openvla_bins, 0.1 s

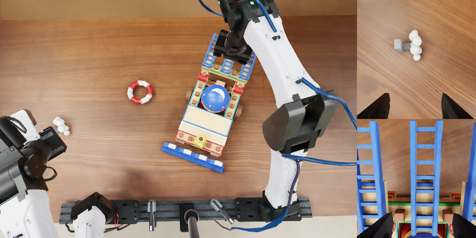R 162 -198 705, 7 8 99, 94 33 -9, 56. L -353 57 598, -31 -20 93, 84 -51 17, 45. Camera 780, 0 -30 -95

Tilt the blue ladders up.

128 128 131 128 128 128 152 128 128 128 128 128 128 128
